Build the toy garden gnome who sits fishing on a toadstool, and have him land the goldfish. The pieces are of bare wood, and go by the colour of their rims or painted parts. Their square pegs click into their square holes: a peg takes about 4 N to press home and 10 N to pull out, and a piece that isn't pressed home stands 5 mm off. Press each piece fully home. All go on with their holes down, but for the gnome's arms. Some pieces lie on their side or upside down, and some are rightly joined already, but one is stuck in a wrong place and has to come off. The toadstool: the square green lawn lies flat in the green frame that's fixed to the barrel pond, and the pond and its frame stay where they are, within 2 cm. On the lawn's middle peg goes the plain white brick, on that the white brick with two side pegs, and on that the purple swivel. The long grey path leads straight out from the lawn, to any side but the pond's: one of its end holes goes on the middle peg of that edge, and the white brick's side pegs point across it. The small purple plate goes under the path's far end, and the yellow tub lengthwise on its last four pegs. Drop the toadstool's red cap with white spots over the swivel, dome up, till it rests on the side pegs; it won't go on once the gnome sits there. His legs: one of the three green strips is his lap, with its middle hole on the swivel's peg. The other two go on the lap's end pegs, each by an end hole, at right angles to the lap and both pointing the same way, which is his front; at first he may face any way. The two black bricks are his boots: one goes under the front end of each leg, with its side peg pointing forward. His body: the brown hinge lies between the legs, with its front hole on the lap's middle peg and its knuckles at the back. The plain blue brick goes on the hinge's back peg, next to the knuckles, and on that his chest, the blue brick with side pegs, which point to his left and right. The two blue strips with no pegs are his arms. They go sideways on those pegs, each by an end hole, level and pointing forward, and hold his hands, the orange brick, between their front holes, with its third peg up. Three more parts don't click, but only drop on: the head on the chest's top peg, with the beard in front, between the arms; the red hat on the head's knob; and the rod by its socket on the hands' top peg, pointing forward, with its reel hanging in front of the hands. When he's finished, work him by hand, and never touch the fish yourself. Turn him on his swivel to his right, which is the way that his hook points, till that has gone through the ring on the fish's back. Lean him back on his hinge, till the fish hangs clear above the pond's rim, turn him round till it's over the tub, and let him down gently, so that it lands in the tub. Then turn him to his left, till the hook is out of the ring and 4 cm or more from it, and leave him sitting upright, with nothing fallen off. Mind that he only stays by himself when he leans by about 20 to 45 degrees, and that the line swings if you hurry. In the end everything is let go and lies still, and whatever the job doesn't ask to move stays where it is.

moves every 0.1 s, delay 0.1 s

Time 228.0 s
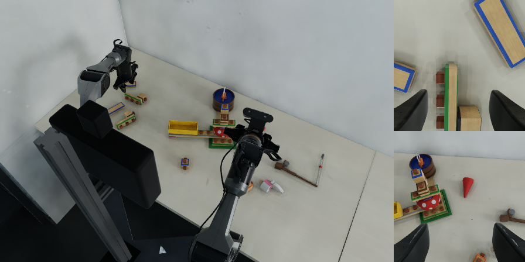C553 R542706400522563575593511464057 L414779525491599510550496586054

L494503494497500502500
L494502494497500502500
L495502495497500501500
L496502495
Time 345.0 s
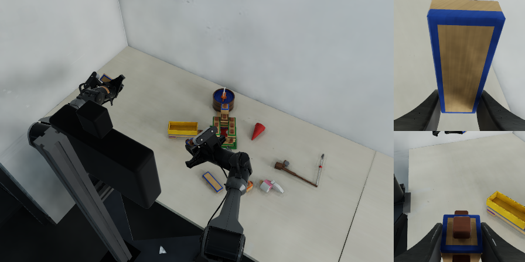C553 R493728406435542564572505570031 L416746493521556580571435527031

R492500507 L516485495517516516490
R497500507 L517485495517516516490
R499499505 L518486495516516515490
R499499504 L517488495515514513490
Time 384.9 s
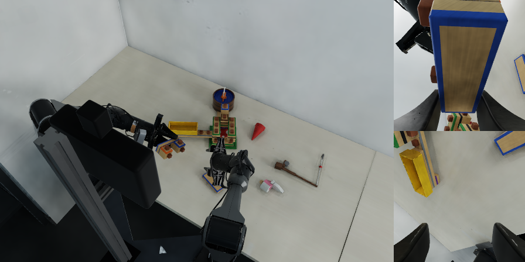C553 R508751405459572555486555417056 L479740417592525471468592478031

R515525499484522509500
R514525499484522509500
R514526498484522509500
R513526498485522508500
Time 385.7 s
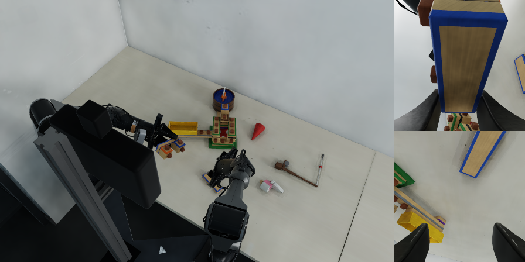C553 R514764404466581548441521422056 L479740417592525471468592478031

R508532493485520507500
R505530492487517506500
R504527493489514504500
R502521495491510503500
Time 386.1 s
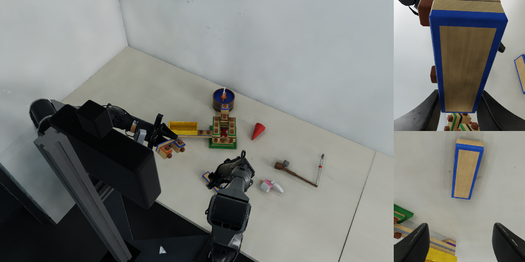C553 R516772402468585542426505433056 L479740417592525471468592478031

R500517498494506502500
R498515500496504501500
R497515501497502501500
R497515501498502501500
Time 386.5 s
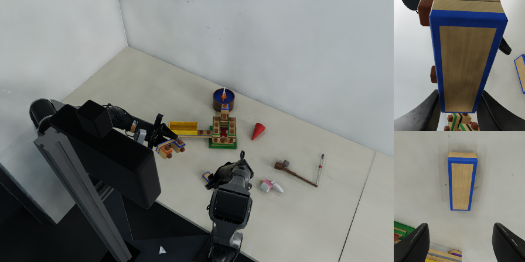C553 R516776402469586540422500438056 L479740417592525471468592478031

R497514501
R498514500
R498512500
R499509499
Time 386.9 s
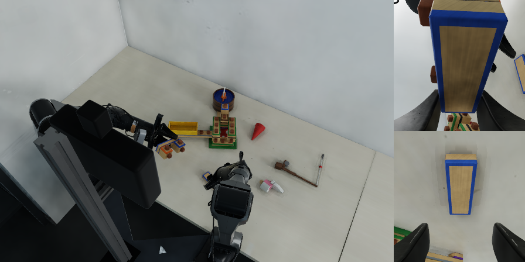C553 R515779403468586540421499439056 L479740417592525471468592478031

R499507498
R500506497
R500506497
R500506497
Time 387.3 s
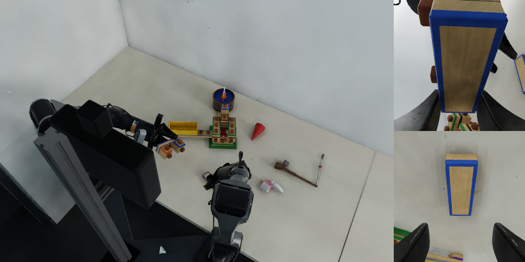C553 R515779403468586540421500439056 L479740417592525471468592478031

R500505498
R500503499
hold
hold
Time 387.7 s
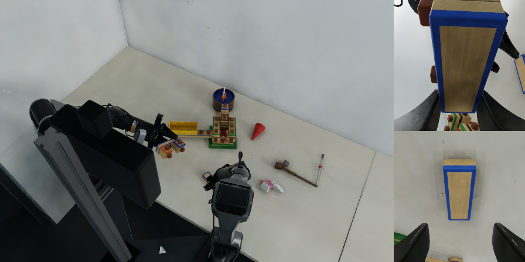C553 R515781403469587539421499439056 L479740417592525471468592478031

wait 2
R497508504
R495515508
R494519511
R494520513
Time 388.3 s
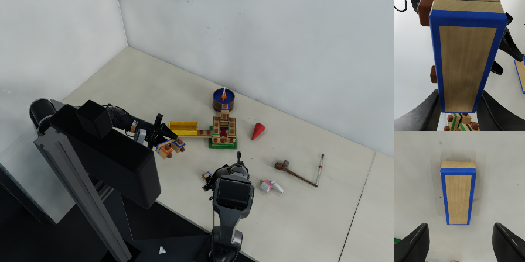C553 R514784404469587538421498439056 L479740417592525471468592478031

R494518512
R494516511
R494515510
R494514510
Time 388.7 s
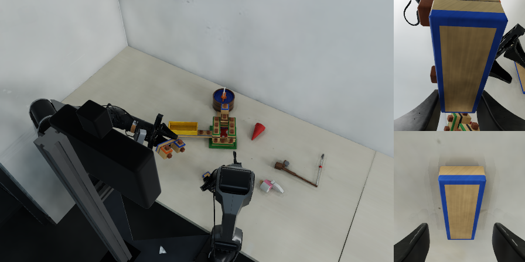C553 R512791407469587538421499439056 L479740417592525471468592478031

R496510508
R498505507
R500501505501500500460
R500499504501500500460
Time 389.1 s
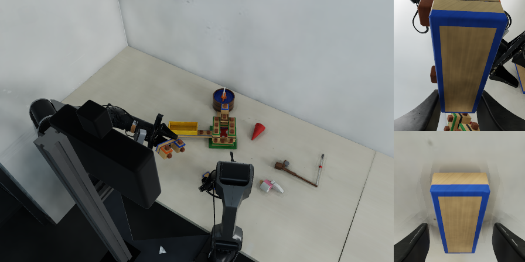C553 R511795408469587538421499439050 L479740417592525471468592478031

R500498504501500500460
R500497504501500500470
R500498504501500500470
R500498504501500500470
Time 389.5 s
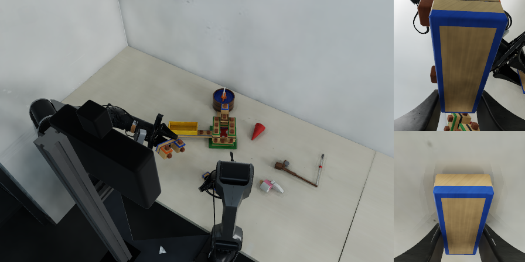C553 R511795409469587538421498439031 L479740417592525471468592478031

R500493504
R500489503
R500479501
R500471501
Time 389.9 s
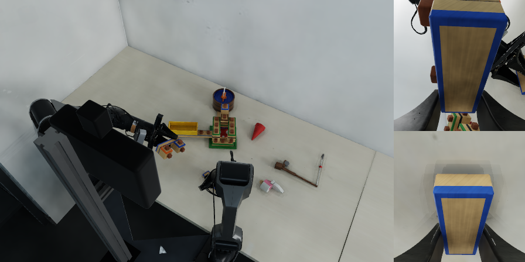C553 R511793409470588538420499439031 L479740417592525471468592478031

R499476500
R498486499
R498494498
R498495499
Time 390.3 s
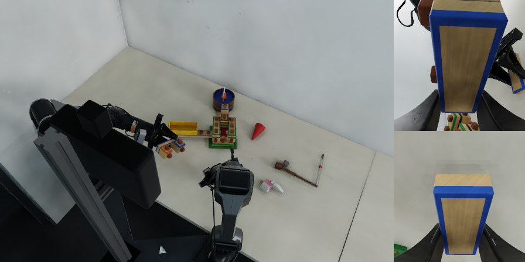C553 R511788410470588538420499440031 L479740417592525471468592478031

R498495500
R498495500
R498497500
R499498500
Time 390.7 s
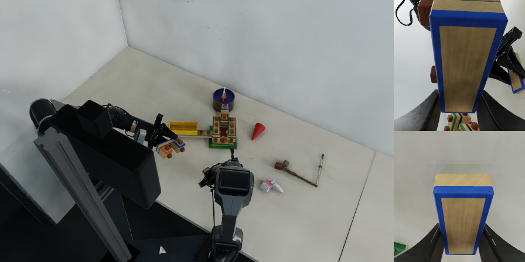C553 R511787410470587538421499439031 L479740417592525471468592478031

hold
hold
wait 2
R503492500501498498490 L499504501496498503490
R505483499502497496490 L498509502491497505490
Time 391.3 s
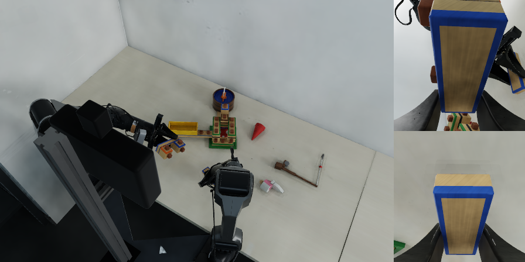C553 R511786410469587538421499439031 L479740417592525471468592478031

R512484498503493490490 L498512503488496506490
R518489498504490485490 L497514503486495507490
R522494498505487482490 L497513502486495506490
R523495500507486480490 L497511503485494506490
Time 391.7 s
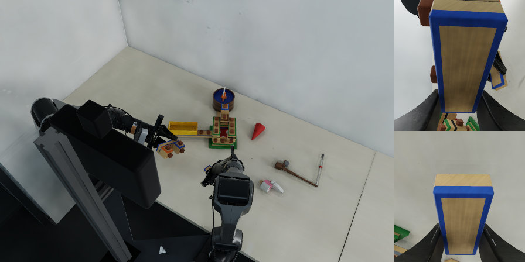C553 R513782409475589539427509432031 L478744418592528472463587466031

R523494502508486480490 L497511504485494506490
R524493504509486479490 L497510504485494505490
R522493503508485479490 L497510503485494505490
R521493503508485479490 L497510502485494505490
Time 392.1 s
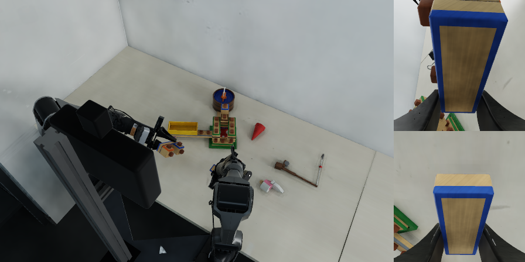C553 R520779409486589543443528423031 L477749419591531473460578452031

R519493504508484479490 L497509502485494505490
R517492505508484480490 L497509502485494505490
R516490506508483480490 L498505501489496503490
R515489507508483479490 L499501500494498501490
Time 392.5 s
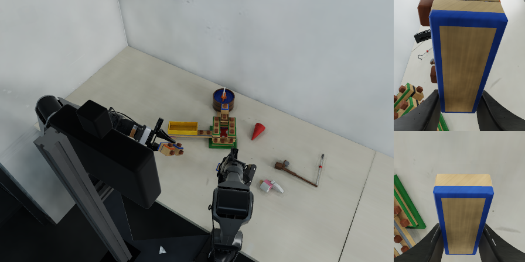C553 R526777410497588548463544418031 L476752420591533474458567439031

R513488508508483479490 L500498500497499499490
R512487508509483480490 L500498499
R509486509509483481490 L500498499
R508485509509482480490 L500497499
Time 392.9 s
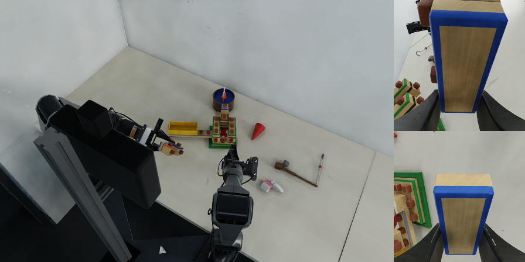C553 R530773412506583555488555418031 L476753420591534475458565436031

R507485509508482480490 L500497499
R505484509508482480490 L500497499
R502484510508482481490
R500483510509482481490
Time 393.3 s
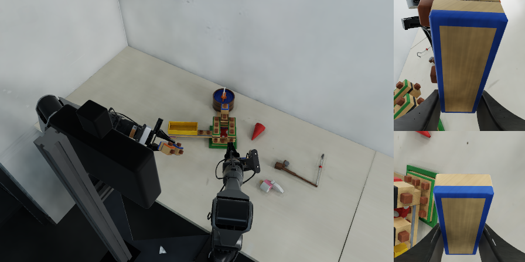C553 R533768414512577562515561422031 L476753420591532475459564435031

R498483510509481482490
R496483509508481482490
R495483509508481482490
R493483508508481481490
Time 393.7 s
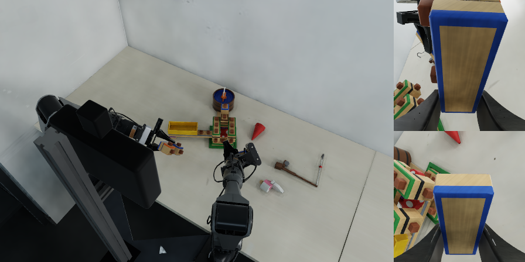C553 R534763416514570570541561432031 L476752420591532475459564435031

R491483508508481481490
R490483507508481481490
R489484507508481480490
R488484506508481480490
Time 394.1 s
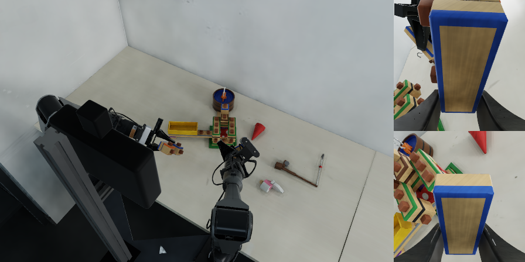C553 R532758418512562577564555446031 L476752420591532475459564435031

R486485505508481480490
R485484505509482482490
R484485504509482482490
R483485504508481482490
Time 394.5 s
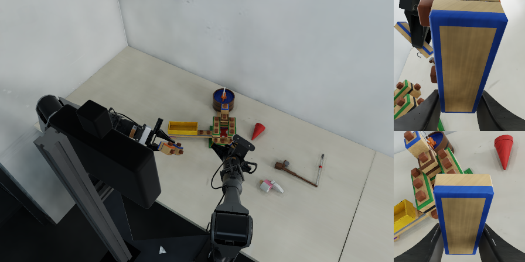C553 R529754419508555583583543464031 L476752420591532475459564435031

R481485503508481482490
R480486502508480482490
R478487500508480482490
R477488499508480482490
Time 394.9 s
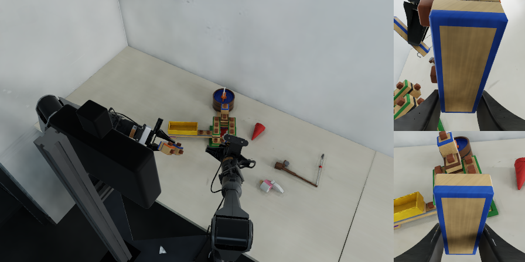C553 R525750420502548588595527483031 L476752420591532475459564435031

R477489498507480482490
R476490498507479482490
R475491496507479482490
R474492495507479483490
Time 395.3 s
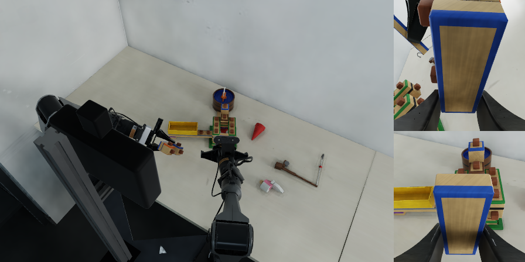C553 R520747419493543590600508503031 L476752420591532475459564435031

R473494493507479483490
R473495493507479482490
R472496491507479482490
R472497490506479483490
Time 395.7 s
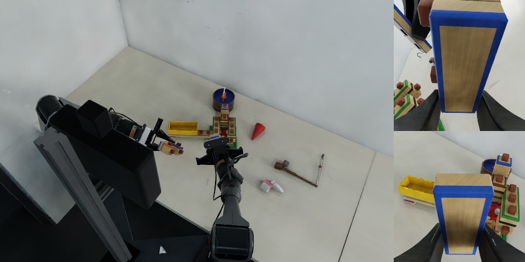C553 R514745418483540590597489523031 L476752420591532475459564435031

R473499489506479483490
R472500488506479483490
R472501487506479483490
R472502486506479484490
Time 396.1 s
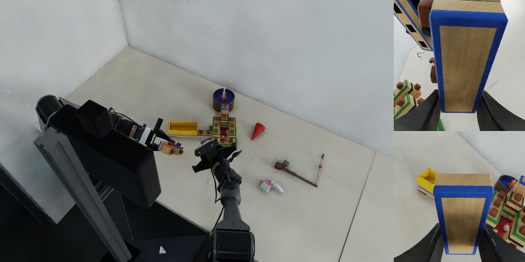C553 R507745415473539588586469541031 L476752420591532475459564435031

R473503485506478484490
R473504484506478484490
R473504483506478484490
R473505483506478484490
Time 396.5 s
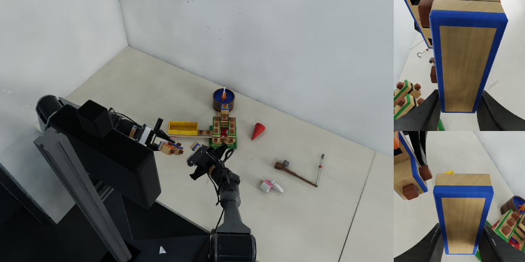C553 R500745411462540583568451554031 L476752420591532475459564435031

R474506485506480486490
R475506488505483489490
R478505490504486491490
R483504493502490494490
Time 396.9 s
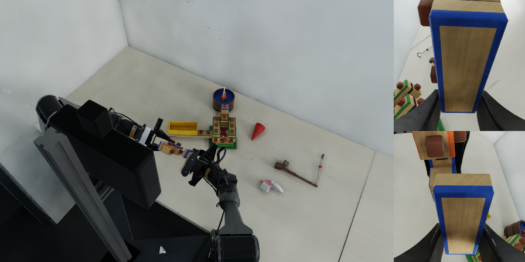C553 R494746407453542578548438562031 L476752420591532475459564435031

R488504497501494497490
R490504501500497499490
R490503504
R490503505
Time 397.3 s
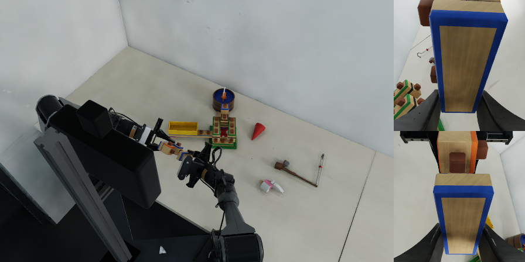C553 R490746406450541576541434563031 L476752420591532475459564435031

R491502506
R493501505
R495501503
R496501502
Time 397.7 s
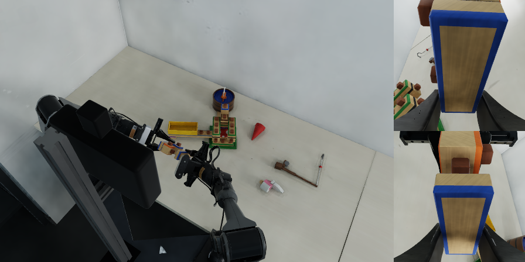C553 R488747408450542576541435564031 L476752420591532475459564435031

R497501501
R497501501
R497502501
R497501501
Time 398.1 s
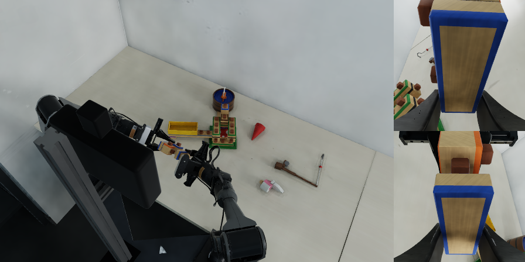C553 R488747408450543576542435564031 L476752420591532475459564435031

R497500500
R497499500
R498499499
hold
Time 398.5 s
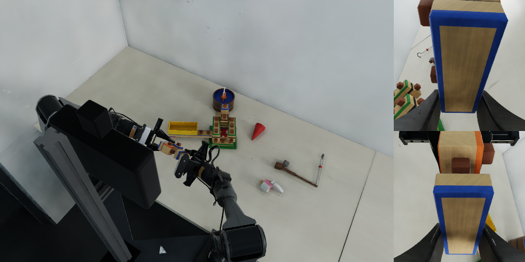C553 R488748408450543575541435564031 L476752420591532475459564435031

hold
hold
hold
hold
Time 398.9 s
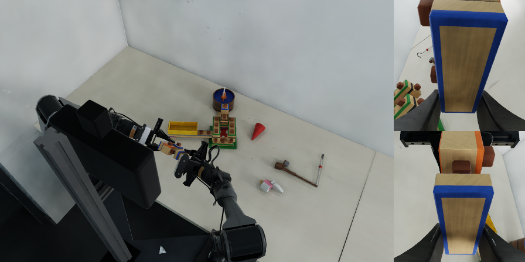C553 R487747408449542575541436564031 L476752420591532475459564435031

R498500502
R495501503501500499490
R494501504
R497501505
R499502505
R500502505
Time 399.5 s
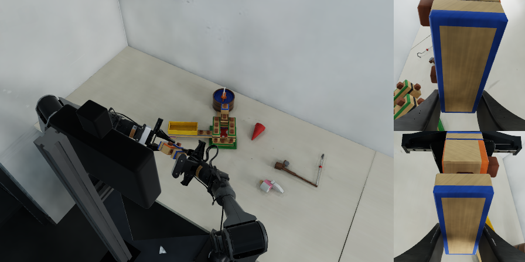C553 R485747409448541575541435564031 L476752420591532475459564435031

R500502504
R501501503
R501501502
R501501501
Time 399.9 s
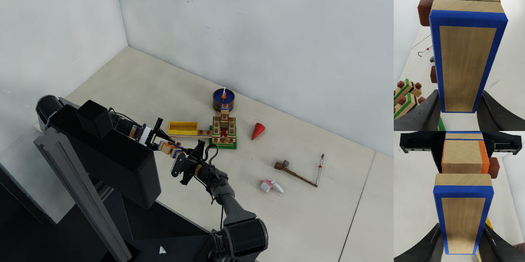C553 R484747410449542575541435564031 L476752421591532475460564435031

hold
hold
hold
hold
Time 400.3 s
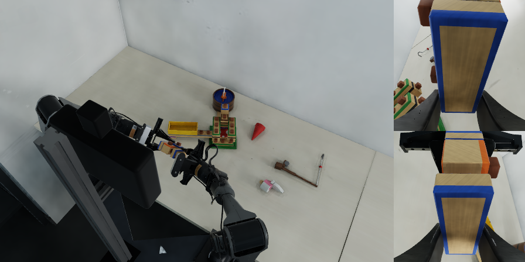C553 R484747410449542575541435564031 L476752421591532475460564435031

R503500499
R506500497499500501490
R506500497
R504499496
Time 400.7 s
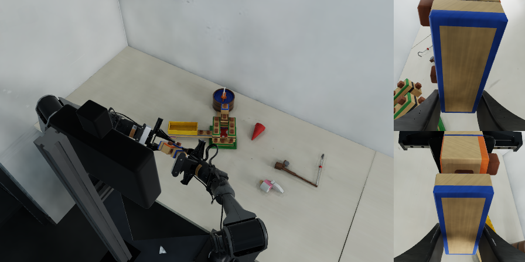C553 R485748410450543575541435564031 L476752421591532475460564435031

R502498496
R499498498
R497498499
R496498499
